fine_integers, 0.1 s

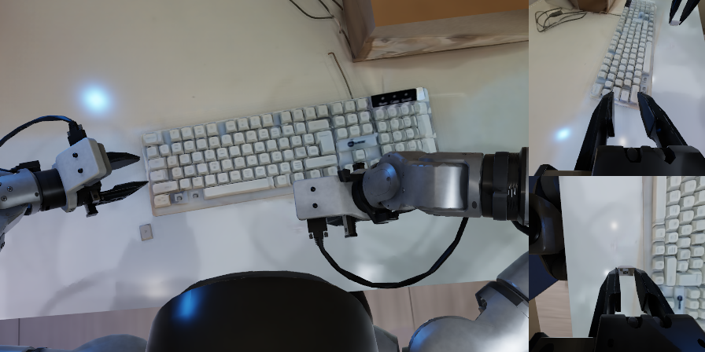R 171 -88 48, -5 35 -93, 100 4 -4, 21. L 241 177 65, 26 -77 -58, -95 -32 1, 32. Camera 105 7 689, 19 -1 -98, -7 -100 0
17104,-8810,4763,-19704,-20383,-3199,2090,24116,17678,6542,19543,-13880,9924,3178

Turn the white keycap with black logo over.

16820,-7975,4583,-16904,-19031,-6081,1440,24114,17698,6533,19534,-13880,9929,3267
